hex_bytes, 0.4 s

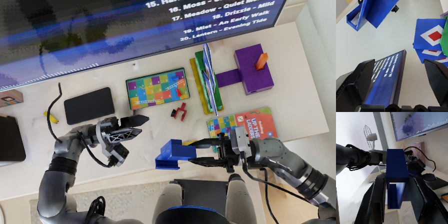R -22 650 32, -97 -22 -3, -9 24 97, 25. L -145 696 101, 97 -20 15, 9 85 53, 67. Camera 850, -11 98 18, 99 12 0

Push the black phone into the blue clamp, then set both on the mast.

8C78438C07018EAA5FFFC6427F66DF8F128564F30A
